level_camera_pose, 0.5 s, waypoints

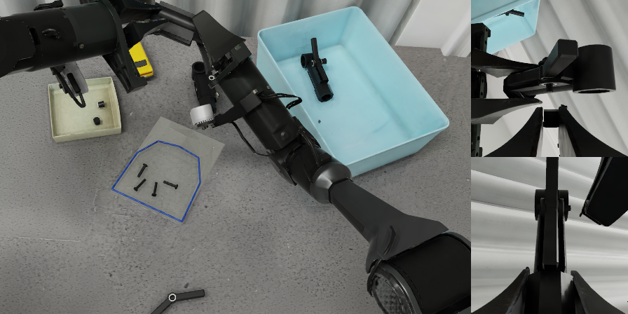R 3 444 461, -63 -42 65, 8 -87 -48, 30. L -64 406 430, 70 32 64, -47 -46 75, 10. Camera 714, 9 86 51, 99 -11 0
R501611365437458565508413452030 L484601358570532564453454575010

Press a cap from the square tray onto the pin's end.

R501611365437458565508413452000 L484604359571532563453454575000
